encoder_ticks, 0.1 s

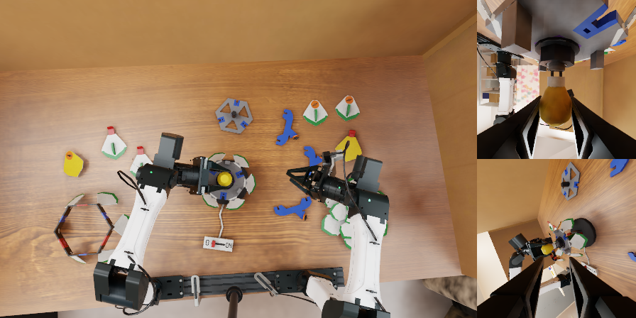R joints -16 89 72 -60 -60 27, 328 -194 229, 36 80 -48, -37 -34 -86, 36. L joints -17 106 83 -51 64 -108, 330 -2 198, -12 -89 -44, 99 -13 0, 40. Camera 271 -28 1115, 12 -2 -99, -4 -100 1
1870,3063,2871,1361,1368,2361,36,1854,3259,2993,1471,2775,819,40

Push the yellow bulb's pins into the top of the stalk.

1870,3063,2871,1361,1368,2361,36,1854,3265,2989,1473,2778,822,0
